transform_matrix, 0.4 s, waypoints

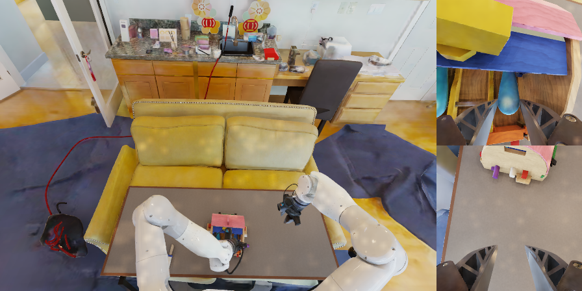R 431 -274 418, -4 17 -98, 98 21 0, 33. L 349 -45 277, 47 -28 -84, -3 -95 30, 27. Camera -59 54 1451, 67 1 -74, 5 -100 3
right matrix: -0.205 0.978 -0.041 0.431 0.963 0.208 0.168 -0.274 0.173 -0.005 -0.985 0.418; gripper: 0.033
left matrix: 0.883 -0.034 0.468 0.349 0.110 -0.954 -0.278 -0.045 0.456 0.297 -0.839 0.277; gripper: 0.027

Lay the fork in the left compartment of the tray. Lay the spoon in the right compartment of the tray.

right matrix: -0.204 0.978 -0.041 0.431 0.964 0.208 0.168 -0.275 0.173 -0.005 -0.985 0.418; gripper: 0.032
left matrix: 0.882 -0.032 0.470 0.351 0.112 -0.954 -0.277 -0.045 0.457 0.297 -0.838 0.274; gripper: 0.000
